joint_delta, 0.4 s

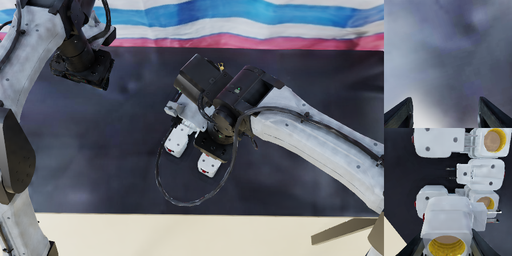R joints 49 106 92 -66 -1 -12, 248 -16 127, 9 13 -99, 88 -47 1, 37. L joints -10 116 102 -75 0 8, 385 242 110, 1 -1 -100, -31 -95 1, 57. Camera -7 13 855, 36 2 -93, 1 -100 -2

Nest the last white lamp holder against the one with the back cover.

R616564548520507628463 L506514530473501526500
